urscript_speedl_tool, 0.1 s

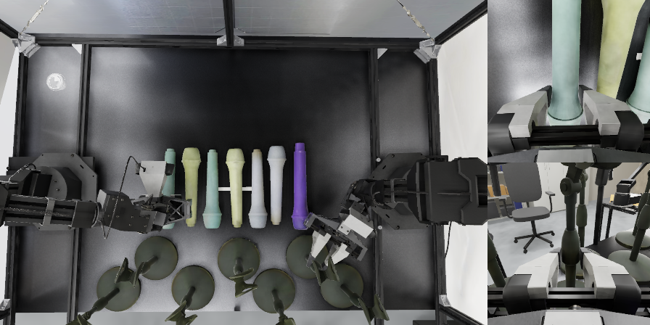R 181 806 -183, -55 2 -84, -84 2 55, 24. L -193 895 -38, 0 100 9, 100 0 0, 37. Camera 927, 1 100 8, 100 -1 0

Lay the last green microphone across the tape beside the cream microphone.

speedl(in_tool([-0.017, 0.003, 0.004, 0.00, 0.00, 0.00]), a=5) # right
rq_move(255) # right
speedl(in_tool([-0.002, 0.003, 0.013, 0.00, 0.00, 0.00]), a=5) # left
rq_move(255) # left
